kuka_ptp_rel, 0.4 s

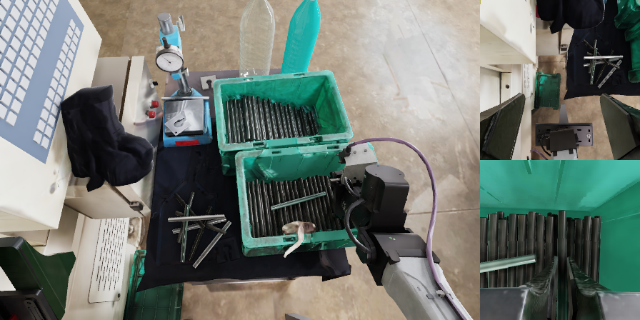R joints -4 67 31 -5 -2 -8, 309 -252 86, 75 -2 -67, 5 -99 9, 10. L joints 8 48 93 -81 7 5, 155 234 369, 81 -1 -59, -1 -100 0, 87. Camera 107 -10 706, 43 -2 -90, -5 -100 0

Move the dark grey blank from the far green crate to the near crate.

R: PTP_REL {A1 -0.02, A2 -0.13, A3 -0.27, A4 0.11, A5 -0.08, A6 -0.05}
R: GRIP(0.0)
